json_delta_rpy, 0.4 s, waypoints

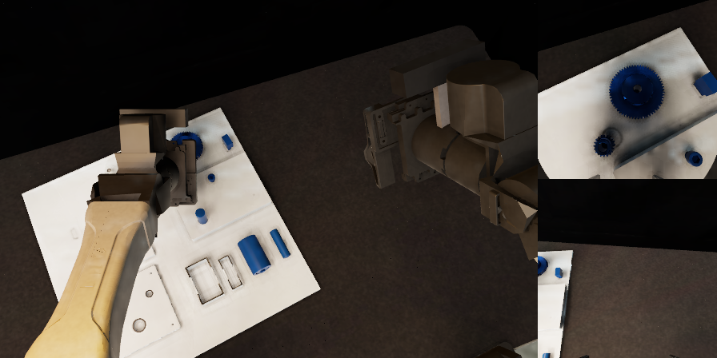R 333 -248 220, 74 0 -67, 0 -100 1, 73. L 470 48 34, 49 -22 -84, -40 -92 1, 49. Camera 162 16 756, 34 -16 -93, -40 -92 1

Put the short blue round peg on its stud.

{"right": {"rotation": {"roll": 0.0, "pitch": 0.1, "yaw": 0.0}}, "left": {"position": {"x": 24.9, "y": -18.2, "z": 18.5}, "rotation": {"roll": -2.4, "pitch": -5.8, "yaw": -0.4}}}
